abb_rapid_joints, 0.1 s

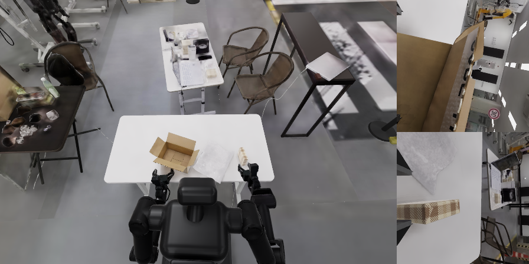R joints 28 -23 -13 -131 -28 35 5, 420 -302 101, 89 17 -42, 18 -98 -3, 56. L joints 28 5 -1 -106 16 -13 3, 410 245 56, 100 4 -7, 5 -98 21, 107. Camera -178 -25 1359, 56 3 -83, 4 -100 -1
T_ROB_R: MoveAbsJ [27.9,-22.9,-13.4,-130.8,-27.6,34.7,4.8], vmax, fine, tool0;
T_ROB_R: g_MoveTo 56.4;
T_ROB_L: MoveAbsJ [27.7,4.9,-1.2,-105.6,15.7,-13.2,2.6], vmax, fine, tool0;
T_ROB_L: g_MoveTo 106.6;

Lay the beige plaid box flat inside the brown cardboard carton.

T_ROB_R: MoveAbsJ [26.3,-25.1,-15.3,-131.7,-29.7,39.7,5.3], vmax, fine, tool0;
T_ROB_R: g_MoveTo 56.0;
